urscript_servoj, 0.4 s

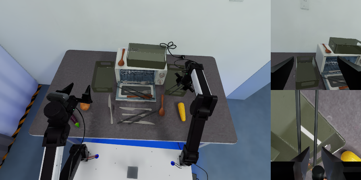R joints -2 131 121 -75 -4 49, 467 -309 86, 9 8 -99, -78 -62 -12, 23. L joints 2 36 49 -18 13 -5, 269 275 359, 98 -18 -8, -17 -98 12, 88. Camera -90 8 939, 52 0 -85, 4 -100 2
servoj([-0.0390, 2.2914, 2.1175, -1.3037, -0.0766, 0.8497]) # right
rq_move(189) # right
servoj([0.0394, 0.6268, 0.8630, -0.3067, 0.2201, -0.0950]) # left
rq_move(0) # left

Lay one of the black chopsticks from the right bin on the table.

servoj([-0.0342, 2.3062, 2.1304, -1.3119, -0.0641, 0.8534]) # right
rq_move(255) # right
